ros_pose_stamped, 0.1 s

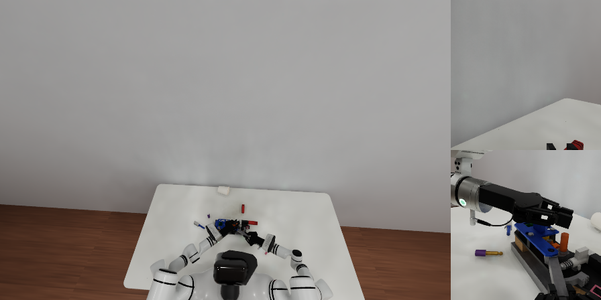R 318 -95 70, 46 79 -41, 87 -50 0, 14. L 372 -32 138, 65 -73 -22, -75 -66 0, 19. Camera -51 22 1338, 66 3 -75, 4 -100 0
right_pose: {position: {x: 0.3185, y: -0.0949, z: 0.0700}, orientation: {x: -0.726, y: -0.420, z: -0.472, w: 0.272}}
right_gripper: {position: 0.0140}
left_pose: {position: {x: 0.3718, y: -0.0320, z: 0.1381}, orientation: {x: 0.712, y: -0.322, z: 0.569, w: 0.255}}
left_gripper: {position: 0.0193}

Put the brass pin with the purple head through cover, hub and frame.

right_pose: {position: {x: 0.3162, y: -0.0945, z: 0.0701}, orientation: {x: -0.729, y: -0.418, z: -0.471, w: 0.269}}
right_gripper: {position: 0.0000}
left_pose: {position: {x: 0.3718, y: -0.0321, z: 0.1382}, orientation: {x: 0.711, y: -0.322, z: 0.570, w: 0.255}}
left_gripper: {position: 0.0186}
